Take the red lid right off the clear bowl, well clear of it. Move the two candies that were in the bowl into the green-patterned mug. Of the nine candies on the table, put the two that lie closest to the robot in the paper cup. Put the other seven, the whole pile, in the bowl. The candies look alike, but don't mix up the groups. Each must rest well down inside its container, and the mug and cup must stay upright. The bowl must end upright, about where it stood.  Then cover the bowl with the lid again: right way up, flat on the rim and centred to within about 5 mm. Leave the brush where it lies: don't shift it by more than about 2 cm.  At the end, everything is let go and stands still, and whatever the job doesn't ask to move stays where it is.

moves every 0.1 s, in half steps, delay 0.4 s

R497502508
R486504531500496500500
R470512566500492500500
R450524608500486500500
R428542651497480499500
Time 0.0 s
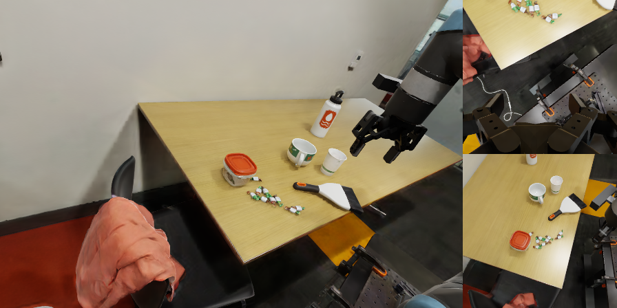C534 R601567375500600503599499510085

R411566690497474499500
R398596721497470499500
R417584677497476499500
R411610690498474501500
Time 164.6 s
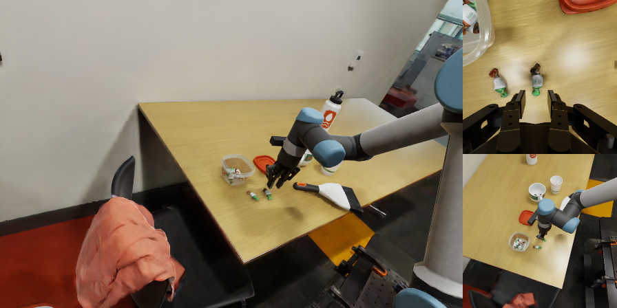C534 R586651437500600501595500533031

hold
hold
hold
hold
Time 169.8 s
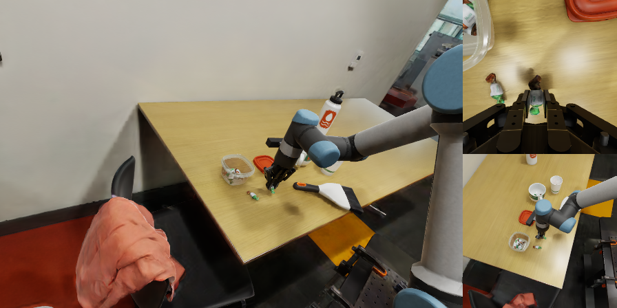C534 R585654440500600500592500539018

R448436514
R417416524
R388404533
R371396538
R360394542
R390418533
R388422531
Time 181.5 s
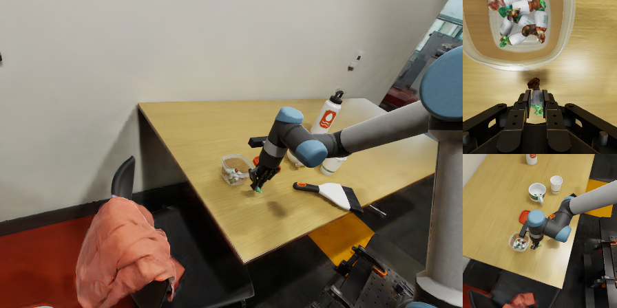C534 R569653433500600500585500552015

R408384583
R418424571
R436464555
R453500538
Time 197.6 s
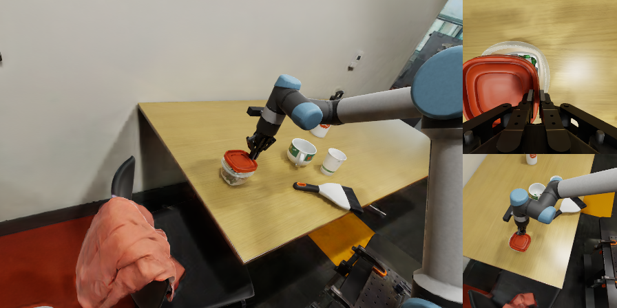C534 R561637454496600498585504552007

R504502505
R501502504
hold
hold
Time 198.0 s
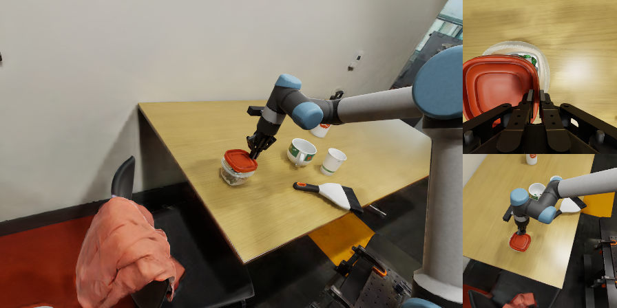C534 R561636454496600499585504552007

hold
hold
hold
hold
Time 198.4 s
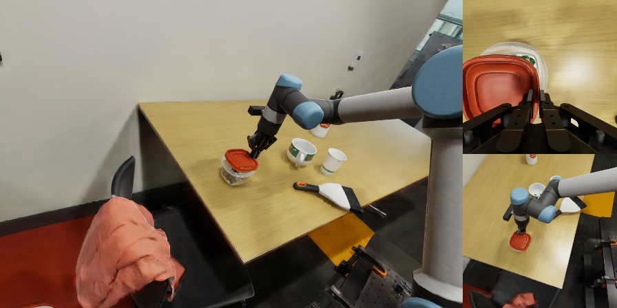C534 R562636455496600499585504552007

R499506509
R501512519
R501518530502500499493
R501518530
R502514523
R502508516
R502510510
R500514506
R501516504
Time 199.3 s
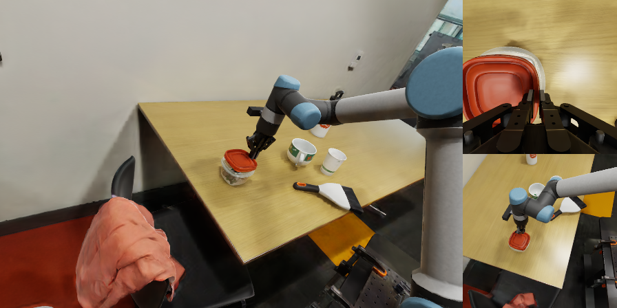C534 R562638457496600499585504552007

R501518504
R501518502
R503518501
R502514499
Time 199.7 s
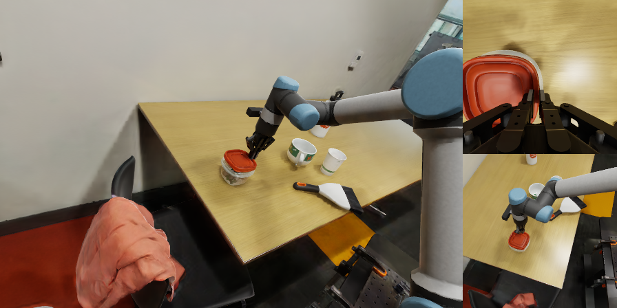C534 R562640458496600499585504552007

R502510499
R504506499
R503504497
R503504497500500500514
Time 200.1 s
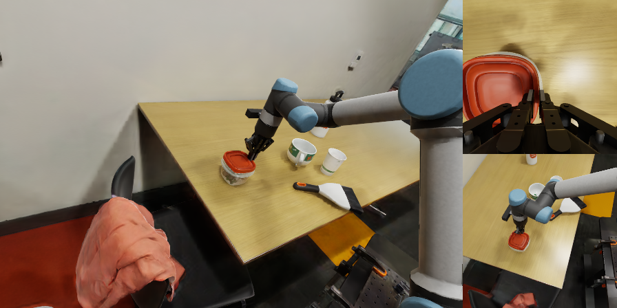C534 R562641459496600499585504552007

R501504497500500500512
R502502499500500500512
R500500500500500500512
R500488500500500500505
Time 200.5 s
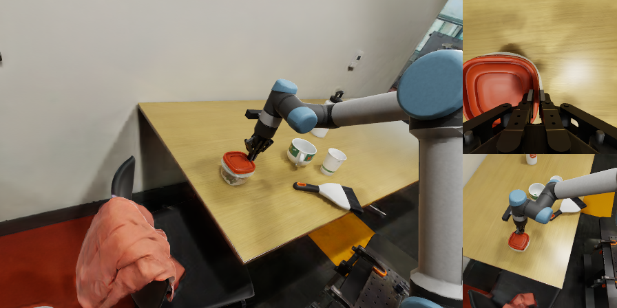C534 R562642459496600499585504552007

R500474500
R502438499
R502404499
R512384480502500499540
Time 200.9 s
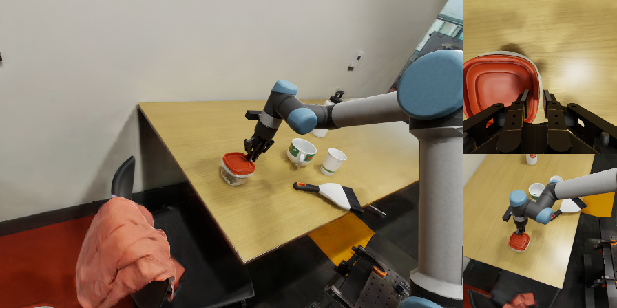C534 R562643459496600499585504552019

R524374463503500501540
R520400464503500501540
R517428472503500501540
R510456483500500500540
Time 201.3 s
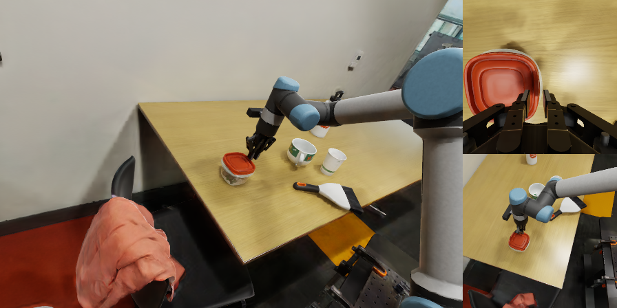C534 R563638458496600499585504552019

R505474491500500500538
R502484495500500500526
R501488497500500500526
R500492500500500500515
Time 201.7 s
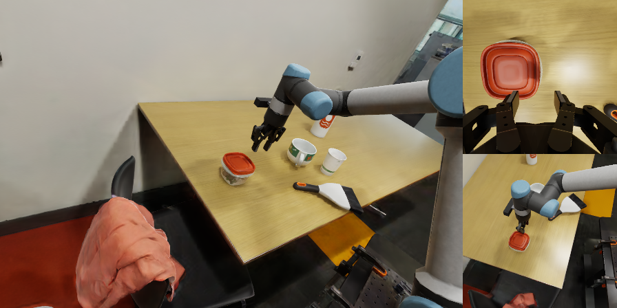C534 R565626454496600499585503552053

R500494500
hold
hold
hold
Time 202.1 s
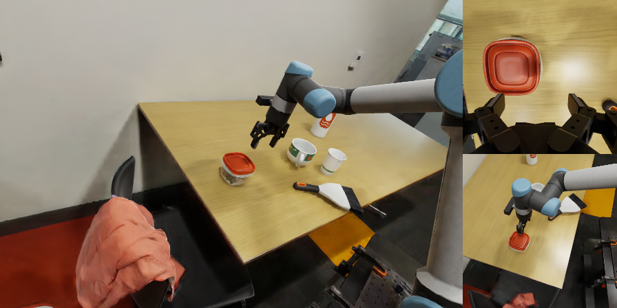C534 R565624453496600499585503552083

hold
hold
hold
hold
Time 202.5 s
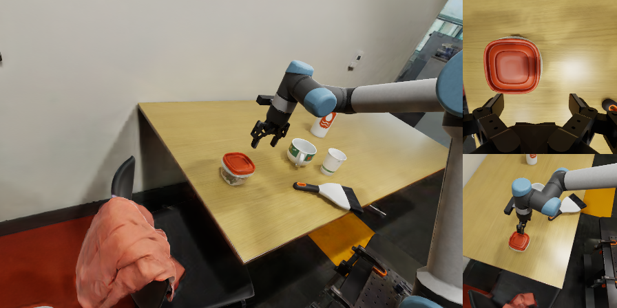C534 R566624453497600499585504552085

hold
hold
hold
hold
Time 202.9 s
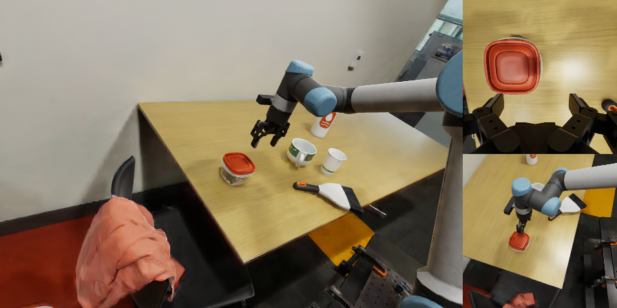C534 R565624453496600499585503552085

hold
hold
hold
hold
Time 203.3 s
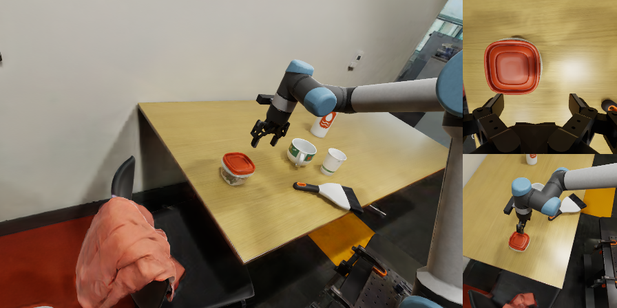C534 R565623454496600499585503552085

hold
hold
hold
hold
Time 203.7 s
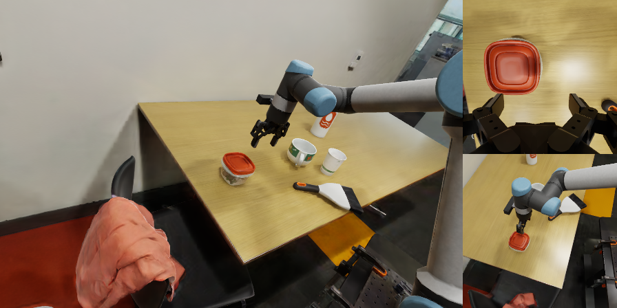C534 R565624454496600499585503552085

done
